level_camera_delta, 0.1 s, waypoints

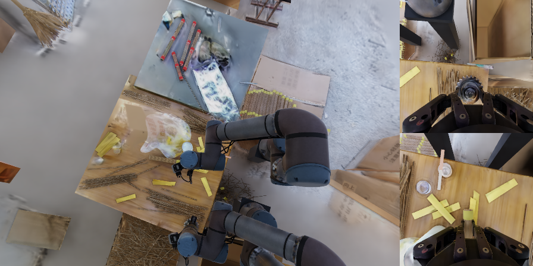R -49 1175 85, 0 100 0, -17 0 -99, 21. L -50 1154 -240, 0 100 0, -27 0 -96, 52. Camera 1631, 0 98 22, 100 0 0

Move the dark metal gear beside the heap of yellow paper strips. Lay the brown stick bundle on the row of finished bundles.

R495457497500500501479 L501475581500500500460
